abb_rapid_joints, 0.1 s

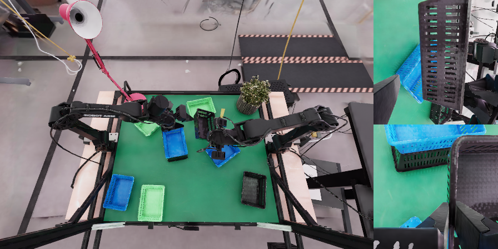R joints 10 85 68 -40 18 5, -4 -84 179, 22 55 -80, 97 -8 22, 5. L joints 11 86 61 -11 4 -85, 61 21 221, 7 -82 -57, 4 -57 82, 78. Camera -252 8 922, 40 2 -92, 1 -100 -1
T_ROB_R: MoveAbsJ [9.7,85.3,67.5,-40.2,18.3,4.9], vmax, fine, tool0;
T_ROB_R: g_MoveTo 4.9;
T_ROB_L: MoveAbsJ [10.9,85.8,61.1,-10.7,4.4,-85.4], vmax, fine, tool0;
T_ROB_L: g_MoveTo 78.2;

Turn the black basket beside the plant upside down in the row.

T_ROB_R: MoveAbsJ [9.5,85.4,67.8,-40.3,18.4,4.5], vmax, fine, tool0;
T_ROB_R: g_MoveTo 0.0;
T_ROB_L: MoveAbsJ [10.9,85.8,61.1,-10.8,4.4,-85.4], vmax, fine, tool0;
T_ROB_L: g_MoveTo 78.5;
